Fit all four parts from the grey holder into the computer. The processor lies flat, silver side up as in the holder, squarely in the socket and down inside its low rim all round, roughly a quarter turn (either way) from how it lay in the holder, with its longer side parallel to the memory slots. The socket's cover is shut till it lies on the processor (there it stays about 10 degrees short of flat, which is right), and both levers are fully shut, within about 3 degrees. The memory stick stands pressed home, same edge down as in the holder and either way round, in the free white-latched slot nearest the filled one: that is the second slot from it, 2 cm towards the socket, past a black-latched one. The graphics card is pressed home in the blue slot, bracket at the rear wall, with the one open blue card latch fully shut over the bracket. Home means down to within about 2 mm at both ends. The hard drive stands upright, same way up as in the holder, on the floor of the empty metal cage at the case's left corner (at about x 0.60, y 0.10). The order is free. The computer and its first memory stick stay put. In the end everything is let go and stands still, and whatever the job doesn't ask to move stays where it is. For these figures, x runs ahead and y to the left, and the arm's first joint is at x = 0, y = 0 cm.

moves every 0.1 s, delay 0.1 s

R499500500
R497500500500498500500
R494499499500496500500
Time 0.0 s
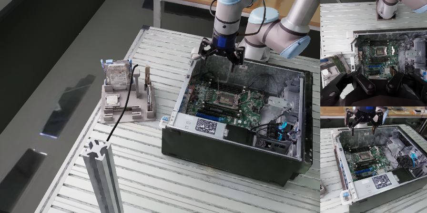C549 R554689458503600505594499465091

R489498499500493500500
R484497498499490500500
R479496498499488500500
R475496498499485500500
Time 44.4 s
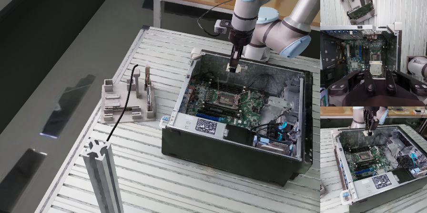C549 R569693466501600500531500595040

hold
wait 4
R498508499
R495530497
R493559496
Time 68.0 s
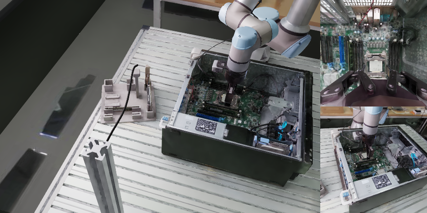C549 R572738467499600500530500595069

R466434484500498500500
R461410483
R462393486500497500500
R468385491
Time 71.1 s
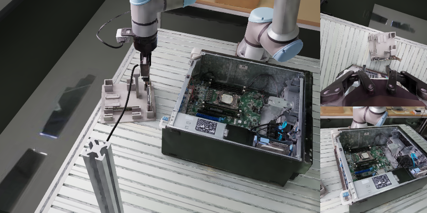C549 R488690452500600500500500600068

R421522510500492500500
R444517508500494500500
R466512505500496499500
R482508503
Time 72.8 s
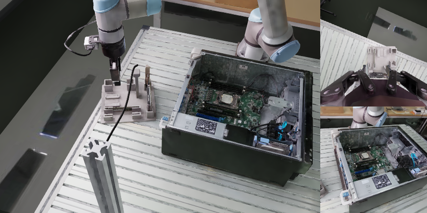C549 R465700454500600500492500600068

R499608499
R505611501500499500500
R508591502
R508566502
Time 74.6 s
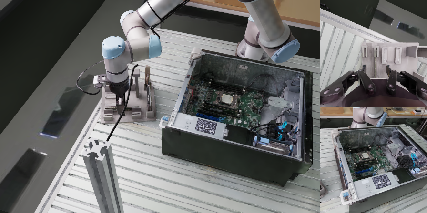C549 R466740454501600500491500600068

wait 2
R500500500
R500501500500500500460
R501501500500500500460
R501501500500500500460
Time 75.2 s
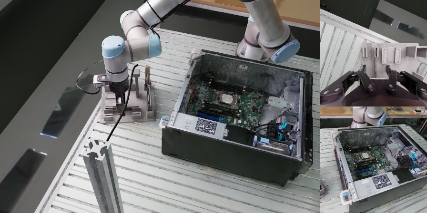C549 R466740454500600500491500600068

hold
R501501500500500500460
R501501500500500500460
R500501500500500500470
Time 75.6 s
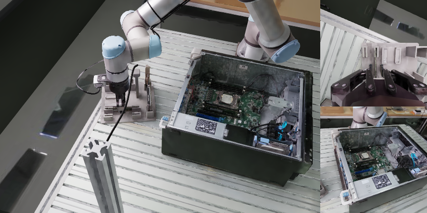C549 R466740454500600500491500600030

R500500500500500500472
R500500500500500500477
R500500500500500500488
hold
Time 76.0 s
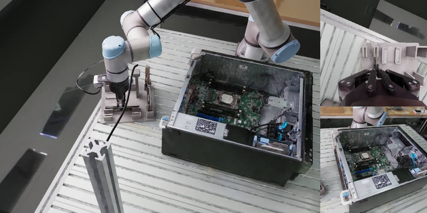C549 R466740454500600500491500600003

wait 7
R500494500
R500488500
R500482500
R499478500
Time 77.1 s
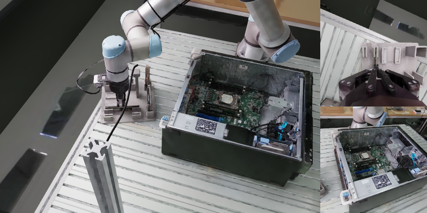C549 R466739455500600500491500600002

R499476500
R499481500
R499486500
R499492500
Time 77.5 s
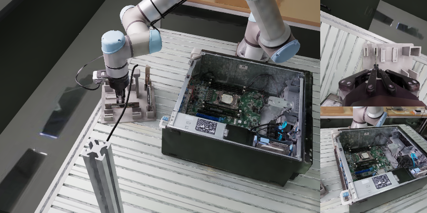C549 R466734454500600500491500600002

R499495500
R500498500
hold
hold
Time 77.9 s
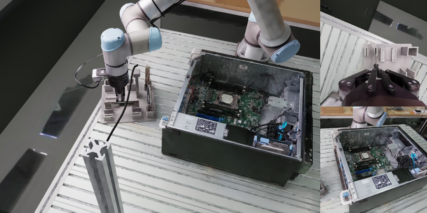C549 R466732454500600500491500600002

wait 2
R498490500
R495460498
R494420498
R495383498
R498398499
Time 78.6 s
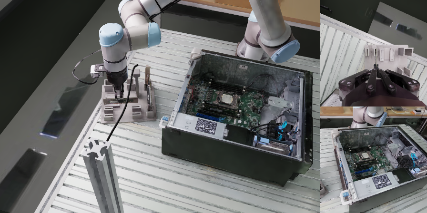C549 R465724454500600500491500600002

R503393501
R507411502
R506435502
R505457502
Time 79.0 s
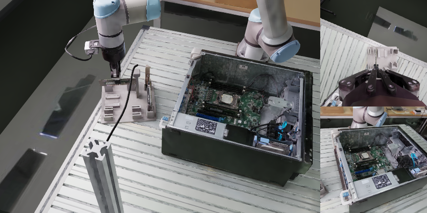C549 R465699454500600500491500600002

R503476501
R502488501
R501494500
R500497500
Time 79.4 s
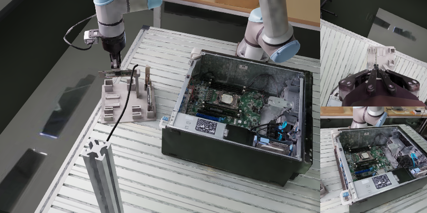C549 R466692455500600500491500600002

hold
hold
hold
hold
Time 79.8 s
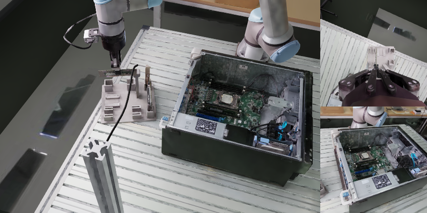C549 R466691455500600500491500600002

hold
R508499497
R529494491500503500499
R562488482500507500499
R600483475500511500499
R636481474500515500499
R616485480500513500499
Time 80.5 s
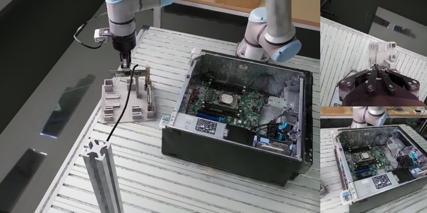C549 R478688451500600500495500600002

R636489486501515500499
R601495493501511500499
R622499499501513500499
R638506508500515500499
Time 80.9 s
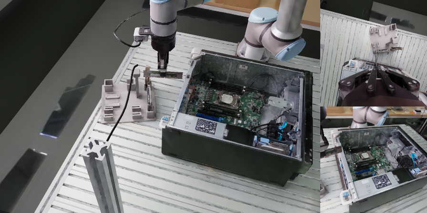C549 R508685446500600500507500600002

R614506509500513500499
R623512516500514500499
R619518522500514500499
R611521525500513500499
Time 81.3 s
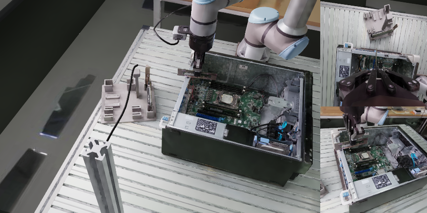C549 R537686448500600500518500598002

R591520524500511500499
R562515518501507500499
R537510512501504500499
R519506507
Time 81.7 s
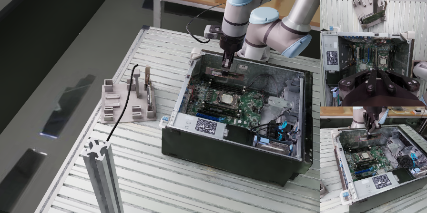C549 R560690453500600500527500596002

R509504503
R504502502
R502502501
hold
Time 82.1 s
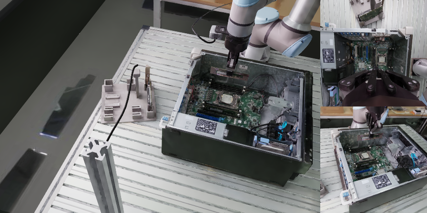C549 R563691454500600500528500596002

hold
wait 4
R498509498
R495532496499500499499
R494563494499500498499
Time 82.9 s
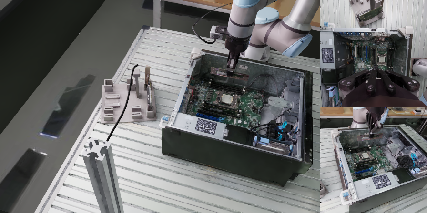C549 R563692454500600501528500596002

R495593494499500496499
R500610498499500496499
R505611503499500496499
R508592506499500496499
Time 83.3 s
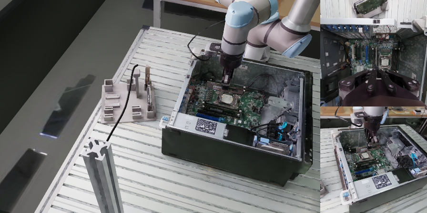C549 R562710453502600500528500596002

R508563506
R506538504
R504520502
R502510501
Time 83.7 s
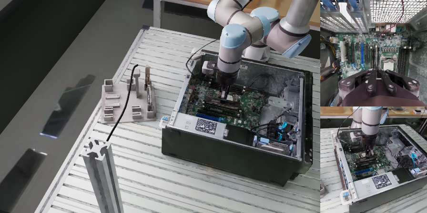C549 R564728454505600499528500596002

R501504501
R501502500
hold
hold
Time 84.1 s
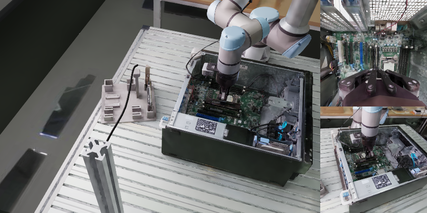C549 R564730454505600499528499596002

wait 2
R500502500
R500505500
R500505500
R500505500
R500504500
R500503500
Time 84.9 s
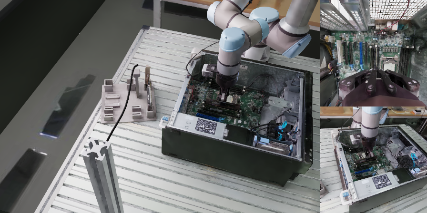C549 R564731454505600499528499596002

R500503500
R500503501
R500502501
R500502501
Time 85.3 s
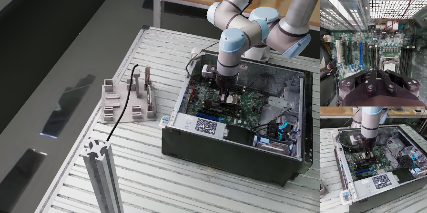C549 R564732454505600499528499596002

hold
R500501500
R499501498
R499501498
R499501498
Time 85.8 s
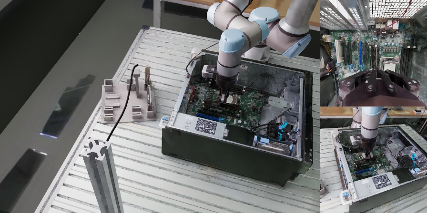C549 R564732454506600499528499596002

R499500499
R499500500
R498500501
R498500502
R498501502
R498501502
